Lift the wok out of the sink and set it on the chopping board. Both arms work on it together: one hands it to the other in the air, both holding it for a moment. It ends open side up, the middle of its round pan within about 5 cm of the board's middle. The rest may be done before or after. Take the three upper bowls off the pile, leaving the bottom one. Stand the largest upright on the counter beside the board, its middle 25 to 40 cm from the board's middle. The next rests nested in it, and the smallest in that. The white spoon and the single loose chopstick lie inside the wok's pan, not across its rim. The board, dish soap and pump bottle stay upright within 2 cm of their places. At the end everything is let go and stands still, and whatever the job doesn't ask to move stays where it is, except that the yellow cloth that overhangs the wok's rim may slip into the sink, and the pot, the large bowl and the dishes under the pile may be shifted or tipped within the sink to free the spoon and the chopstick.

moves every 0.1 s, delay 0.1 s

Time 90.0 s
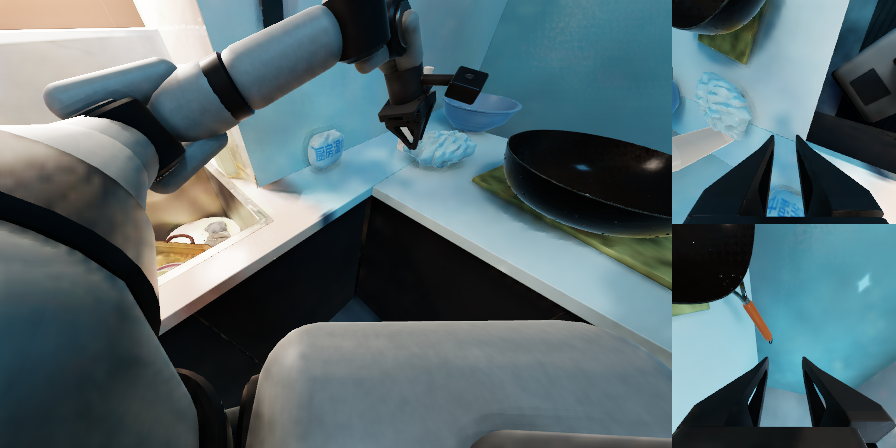C546 R655519290586513550504402519041e601577203 L543547351542590511450533420025e448524300

L475508502496494504500
L469509501495492505500e486486486
L463510503495490505500e484484483
L473505505498492504500
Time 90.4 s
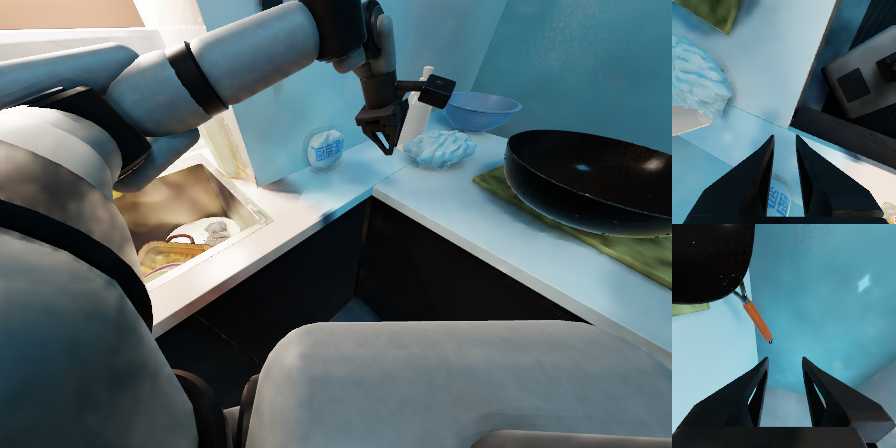C546 R655519290586513550504402519041e601577203 L531550350534594508456523413025e442520296

L472505505498491503500
L468508501496490503500
L461511500494489504500
L473508499496493503500e492489486
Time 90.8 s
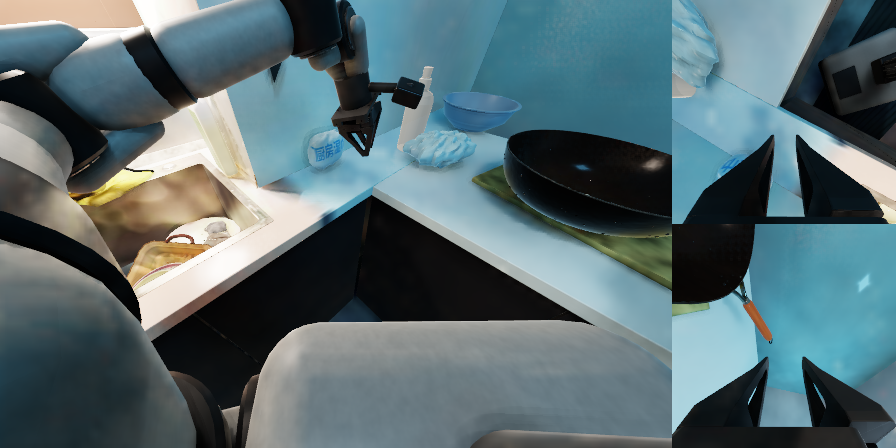C546 R655519290586513550504402519041e601577203 L520551352530595508466519408025e438517291

L475507497497493502500e492487484
L469504499498490502500
L461505499497488503500
L474506497497492502500
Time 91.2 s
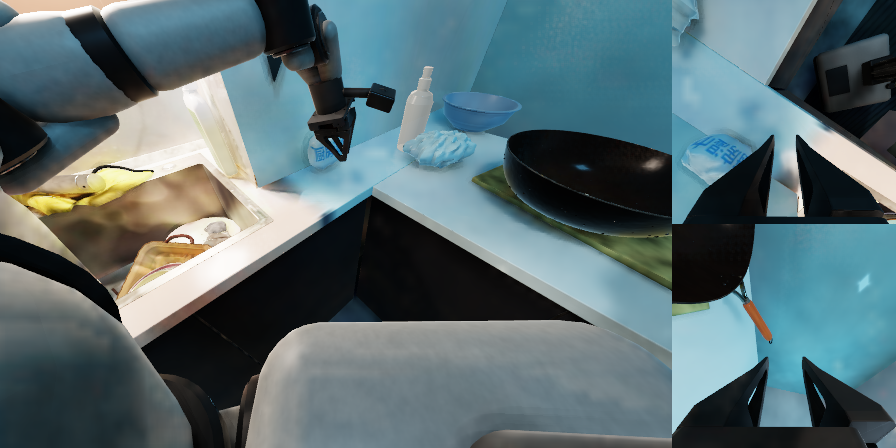C546 R655519290586513550504402519041e601577203 L508553350526596505477511403025e434513284

L475507493497492501500
L470507489497490500500
L463507489497488500500
L473506495499491500500
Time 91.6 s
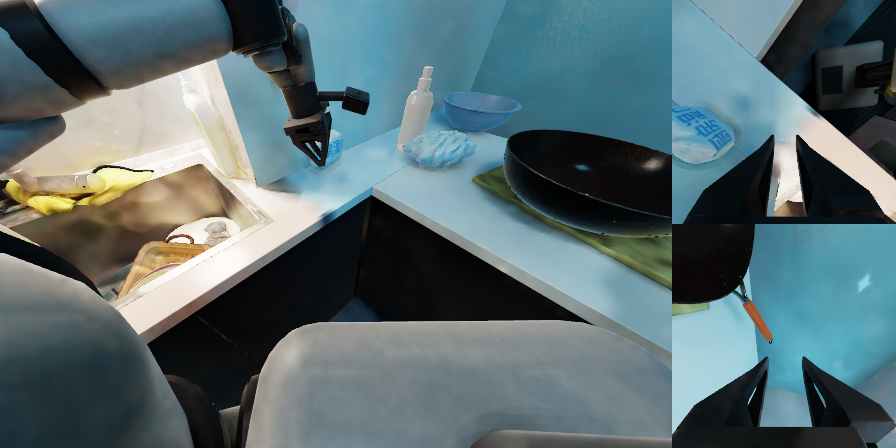C546 R655519290586513550504402519041e601577203 L497554347524597504489507401025e429511277

L475506493499491500500
L471506488498489499500e491493475
L465506487498487499500
L473504492499490500500
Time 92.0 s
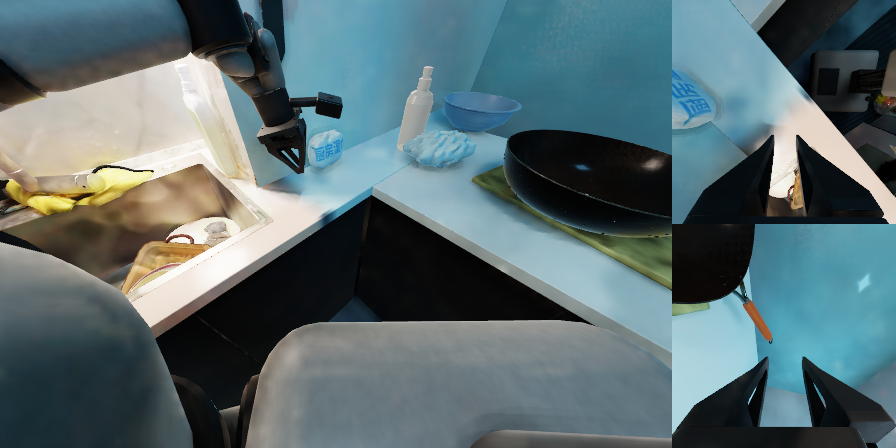C546 R655519290586513550504402519041e601577203 L484556342524597504506502400025e424508267

L476503491499491499500
L472504488499490499500
L464505487499487499500
L474505491499490500500
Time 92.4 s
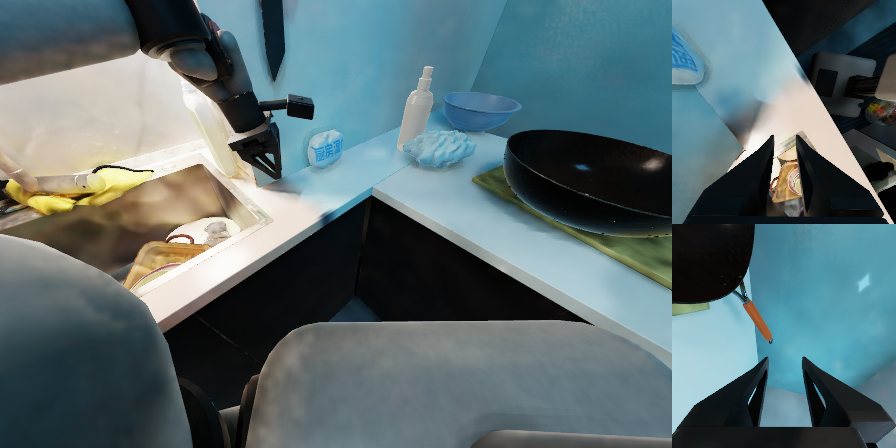C546 R655519290586513550504402519041e601577203 L475556338525597505518500402025e422506258

L475506490499491500500
L472506487498490499500
L464506486498487499500
L474504492499491499500
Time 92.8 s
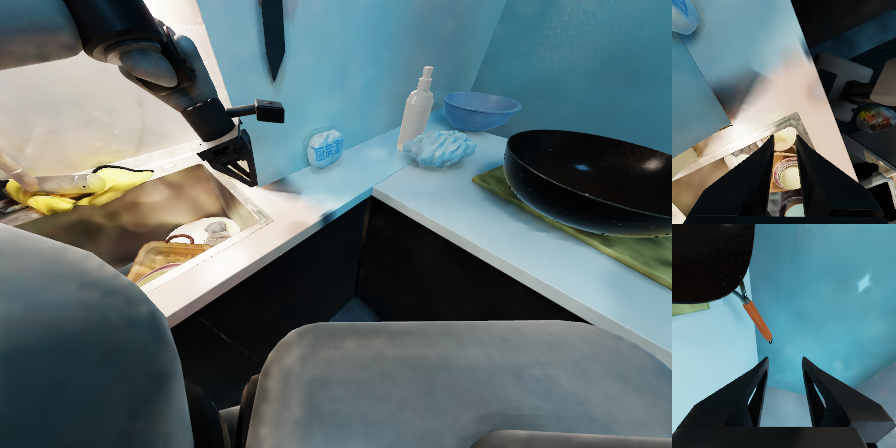C546 R655519290586513550504402519041e601577203 L464557333526597506532497405025e421503249

L475505491499491499500
L471505488499489499500
L463506486499487499500
L473503492500491500500
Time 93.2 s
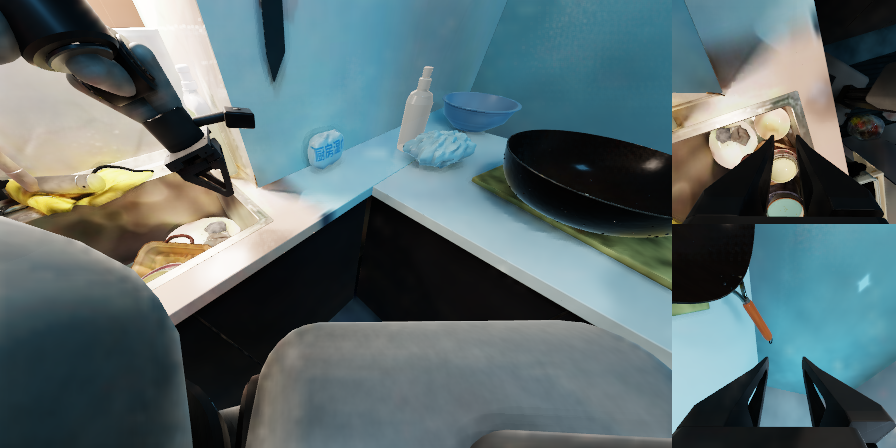C546 R655519290586513550504402519041e601577203 L453559327527596506545494411025e421502240

L473503493499491500500
L469504490499489499500
L462506486498486498500
L472504490499490499500
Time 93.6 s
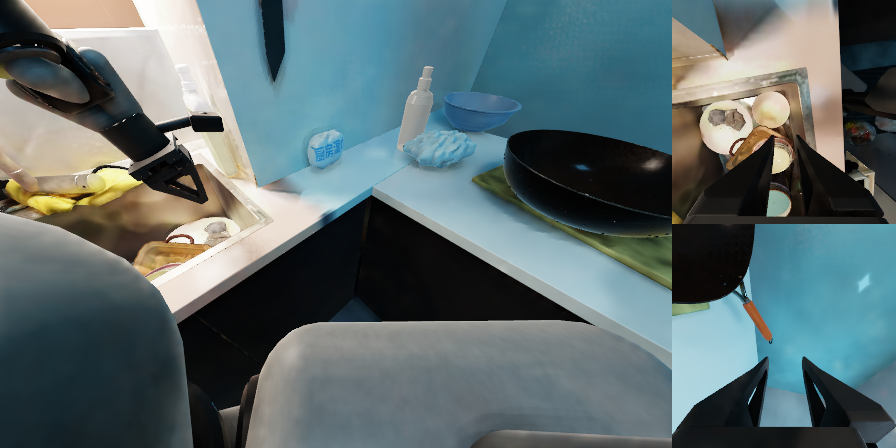C546 R655519290586513550504402519041e601577203 L441559322527596508559491420025e423500232

L475506491499491499500
L472510488499489498500
L463512486499486498500
L473508492500491499500
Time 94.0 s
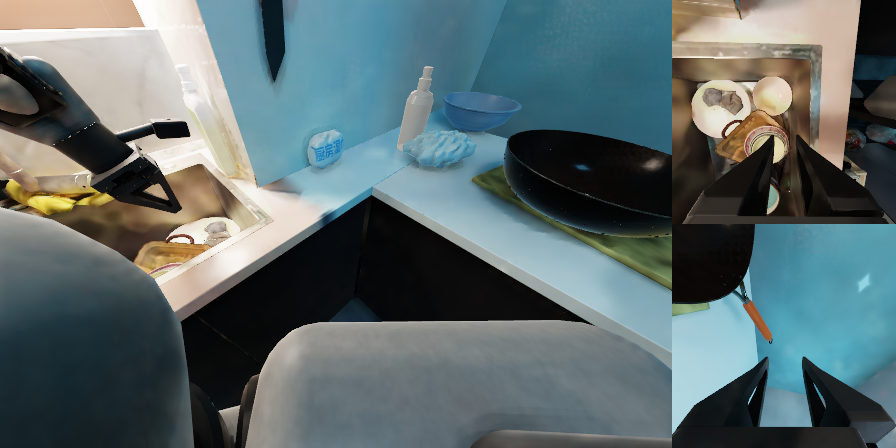C546 R655519290586513550504402519041e601577203 L432561318528595510568488427025e424500227

L476512493500492498500
L473517491500489496500
L465521486500486496500
L476513492501491499500e504496496
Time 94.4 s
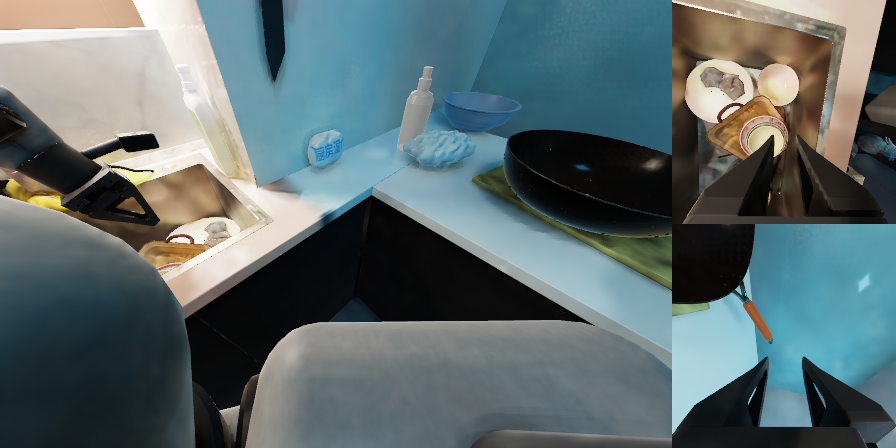C546 R655519290586513550504402519041e601577203 L422565314531594514577484438025e426499224

L479515493501492498500e503496499
L477524491501491496500
L470531486500487495500
L478518492501491498500
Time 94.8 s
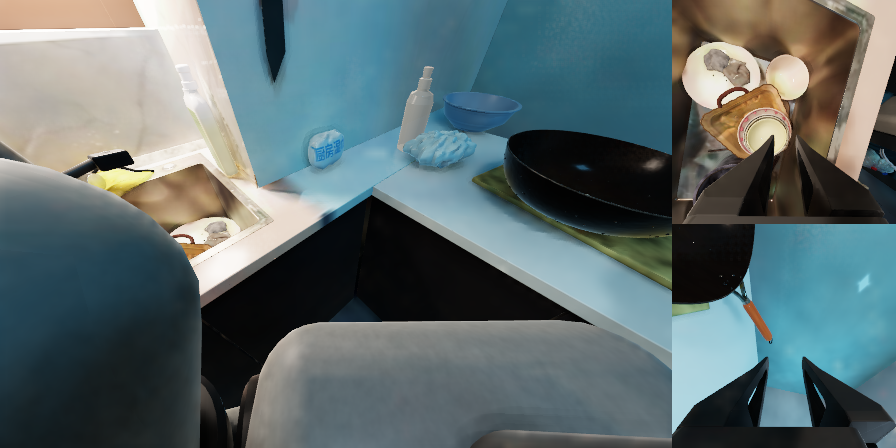C546 R655519290586513550504402519041e601577203 L412572310535592520584479450025e427498223

L481518494502493497500
L479525494503491495500
L472533489501488495500
L482523494501492497500
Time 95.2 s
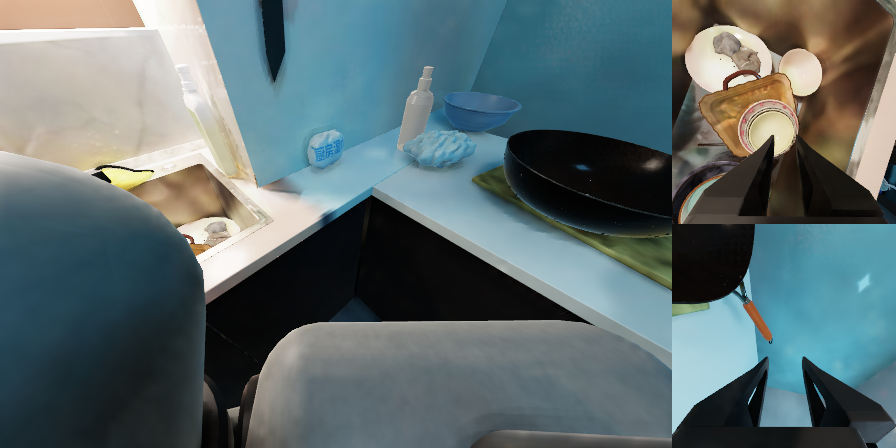C546 R655519290586513550504402519041e601577203 L404580306538588528588475460025e427499223

L482521495501492497500
L481527495503491495500
L476533490502490495500
L483525492500493497500
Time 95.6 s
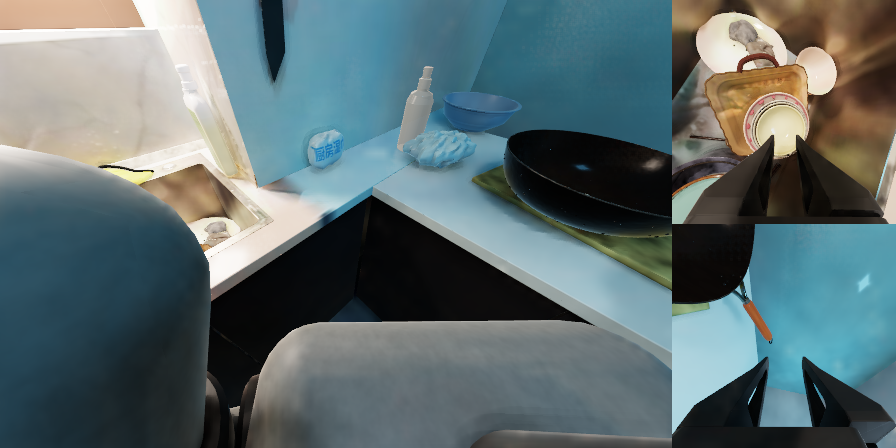C546 R655519290586513550504402519041e601577203 L396588304540585536591470471025e425501226

L487519497501494498500
L488518498502494498500
L487520494500495498500
L489517495500496498500
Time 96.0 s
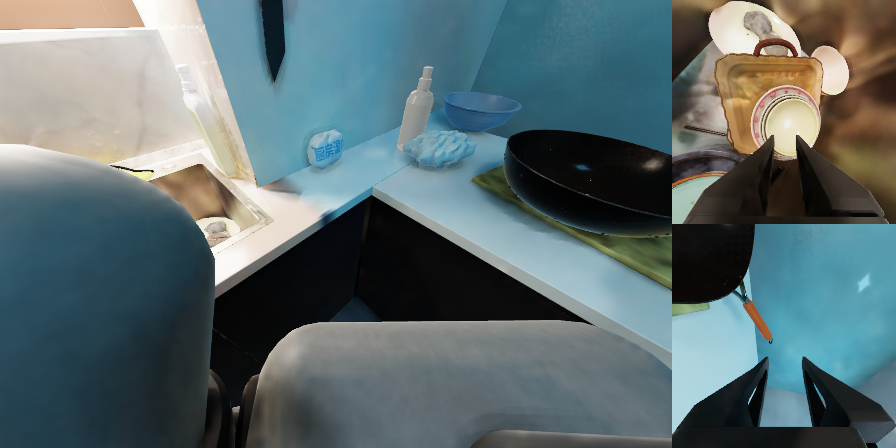C546 R655519290586513550504402519041e601577203 L392594302540582541591466478025e424502229

L492513498501497498500
L494512497500497499500
L495512497500498499500
L495511498500498499500
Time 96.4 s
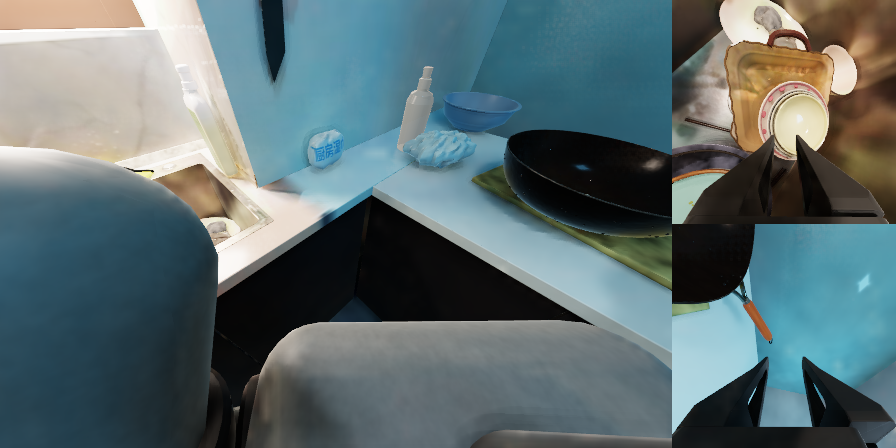C546 R655519290586513550504402519041e601577203 L388598301540581543592464482025e423504231

L494511497500498499500
L495510497500498499500
L497509497
L499507498
